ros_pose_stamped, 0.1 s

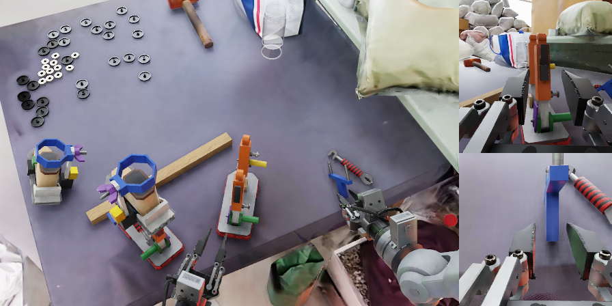R 481 -423 25, 88 -8 -47, -9 -100 -1, 31. L 465 -84 140, 68 -71 16, -72 -69 -1, 33. Camera 107 52 1030, 50 -23 -84, -42 -91 0
right_pose: {position: {x: 0.4815, y: -0.4234, z: 0.0246}, orientation: {x: 0.856, y: -0.042, z: 0.516, w: 0.020}}
right_gripper: {position: 0.0313}
left_pose: {position: {x: 0.4650, y: -0.0840, z: 0.1404}, orientation: {x: 0.593, y: -0.257, z: 0.703, w: 0.297}}
left_gripper: {position: 0.0334}

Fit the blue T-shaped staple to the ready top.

right_pose: {position: {x: 0.4873, y: -0.4242, z: 0.0206}, orientation: {x: 0.856, y: -0.042, z: 0.515, w: 0.020}}
right_gripper: {position: 0.0305}
left_pose: {position: {x: 0.4648, y: -0.0842, z: 0.1406}, orientation: {x: 0.593, y: -0.256, z: 0.703, w: 0.297}}
